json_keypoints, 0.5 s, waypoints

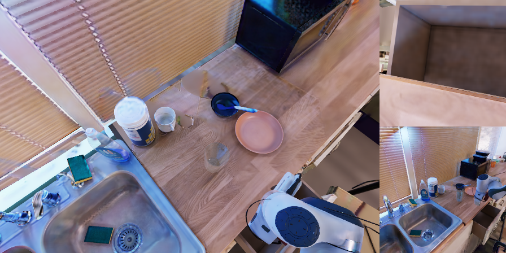R 356 -66 303, -1 -34 -94, 4 94 -34, 54. Camera 511 168 1025, 27 -35 -90, -79 -61 0
{"arm": {"points": [356.7, -25.1, 415.7, 354.5, -100.3, 315.2, 357.6, -30.8, 290.3]}}

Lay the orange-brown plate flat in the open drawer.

{"arm": {"points": [419.5, -68.0, 418.6, 442.7, -155.3, 331.4, 440.9, -89.9, 296.8]}}
